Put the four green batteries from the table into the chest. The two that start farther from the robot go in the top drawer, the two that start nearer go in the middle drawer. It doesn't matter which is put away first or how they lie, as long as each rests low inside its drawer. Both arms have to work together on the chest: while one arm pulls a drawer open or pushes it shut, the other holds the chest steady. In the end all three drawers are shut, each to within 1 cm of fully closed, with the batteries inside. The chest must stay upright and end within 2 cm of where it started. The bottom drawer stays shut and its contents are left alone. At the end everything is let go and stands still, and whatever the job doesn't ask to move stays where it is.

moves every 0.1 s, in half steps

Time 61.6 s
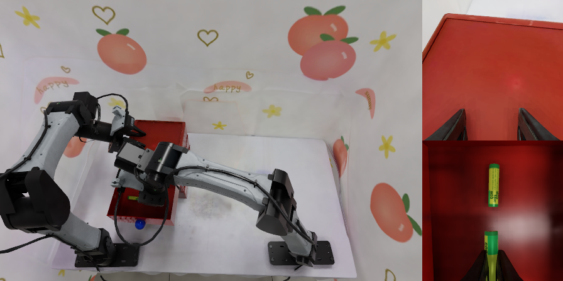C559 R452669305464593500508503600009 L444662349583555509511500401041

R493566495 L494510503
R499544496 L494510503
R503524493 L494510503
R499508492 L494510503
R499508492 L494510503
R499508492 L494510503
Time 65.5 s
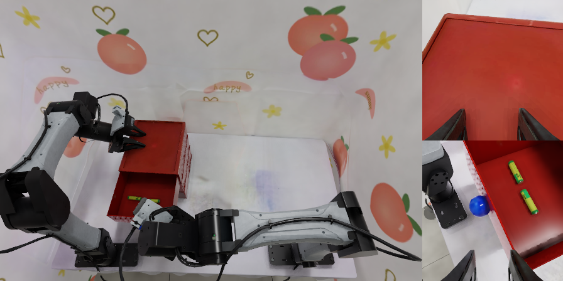C559 R462658280444575536551497586027 L444662349583555509511500401041

R464526473506628513500 L494510503
R470552502507618521500 L494510503
R472568514508604529500 L494510503
R480556541506578529500 L494510503
R482542557506554527500 L494510503
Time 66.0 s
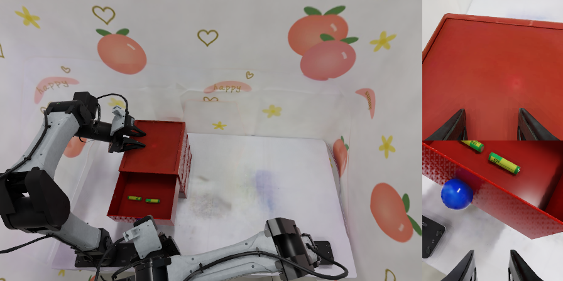C559 R459670277475573563590494543027 L444662349583555509511500401041

R490518580505532520500 L494510503
R499514607507520509500 L494510503
R509508620508512501500 L494510503
R514492621508504499500 L494510503
R514490623508502497500 L494510503
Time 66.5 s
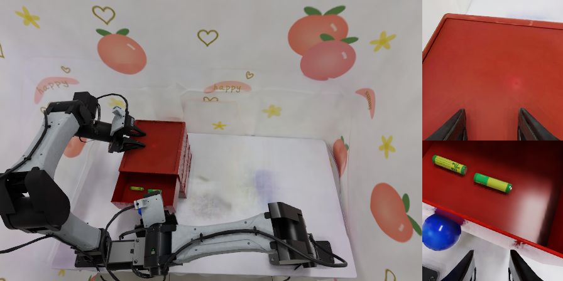C559 R458673296476572566595503531027 L444662349583555509511500401041

R514492623507500493500 L494510503
R513494605507498491500 L494510503
R513494589507498491500 L494510503
R512494571507498493500 L494510503
R511494563505498495500 L494510503
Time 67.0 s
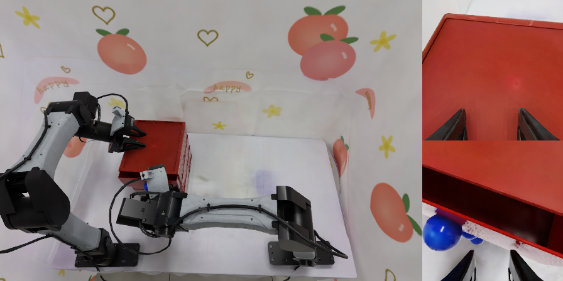C559 R459673312477571566595502532027 L444662349583555509511500401041

R509494545505500495500 L494510503
R507494531506502497500 L494510503
R505494521 L494510503
R505494520 L494510503
R505494520 L494510503
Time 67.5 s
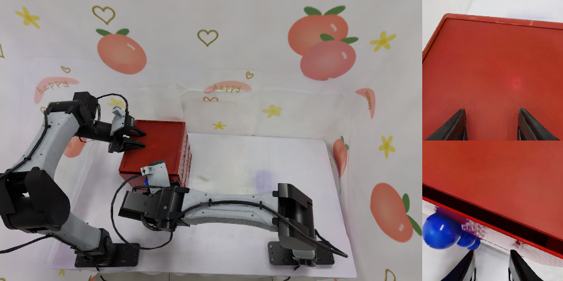C559 R460673315477572566594500533027 L444662349583555509511500401041

R505494521 L494510503
R505494520 L494510503
R504496516 L494510503
R503496510 L494510503
R503498506 L494510503
